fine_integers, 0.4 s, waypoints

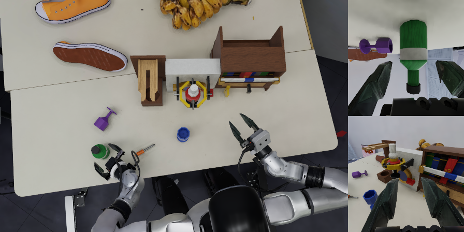R 263 -105 205, 91 41 -9, 41 -91 0, 38. L 263 340 68, 66 55 -51, -64 77 0, 74. Camera 140 118 1106, 19 -4 -98, -21 -98 0
26285,-10542,20479,-20798,-4480,-19102,3801,26295,33965,6814,-7264,20013,4162,7372

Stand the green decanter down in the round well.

26276,-10532,20475,-20800,-4471,-19072,3910,28042,35341,5756,-7317,19956,4200,7434
